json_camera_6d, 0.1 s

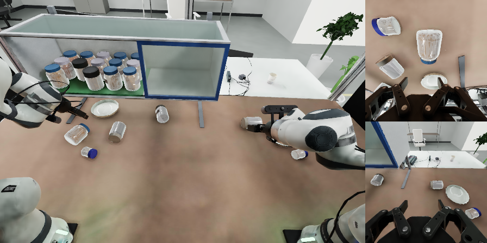R 354 24 789, 0 -6 100, 100 -1 0, 88. L -570 -34 967, 17 36 92, -92 -28 28, 87. Camera 822, 3 -71 -71
{"right": {"position": [0.354, 0.024, 0.789], "rotation": [-0.010, -0.998, -0.058, 1.000, -0.010, 0.002], "gripper": 0.088}, "left": {"position": [-0.570, -0.034, 0.967], "rotation": [-0.356, 0.892, -0.280, -0.918, -0.278, 0.282], "gripper": 0.087}}

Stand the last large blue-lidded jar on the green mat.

{"right": {"position": [0.354, 0.024, 0.789], "rotation": [-0.010, -0.998, -0.058, 1.000, -0.010, 0.002], "gripper": 0.088}, "left": {"position": [-0.578, -0.025, 0.990], "rotation": [-0.377, 0.846, -0.376, -0.921, -0.301, 0.247], "gripper": 0.088}}
